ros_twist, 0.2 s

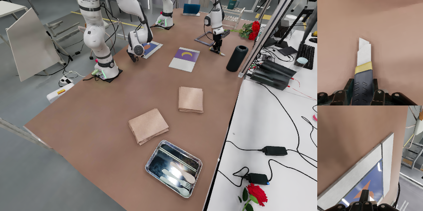R 58 -173 54, -54 66 -52, -64 7 77, 0. L 713 239 18, 39 -10 -92, -25 -97 0, 33. Camera 819 -1102 767, -30 51 -80, 87 50 -1

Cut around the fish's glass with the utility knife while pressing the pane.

right_twist: {linear: {x: 0.000, y: 0.000, z: 0.000}, angular: {x: 0.00, y: 0.00, z: 0.00}}
right_gripper: {position: 0.000}
left_twist: {linear: {x: -0.002, y: 0.002, z: -0.002}, angular: {x: 0.02, y: -0.02, z: -0.01}}
left_gripper: {position: 0.000}
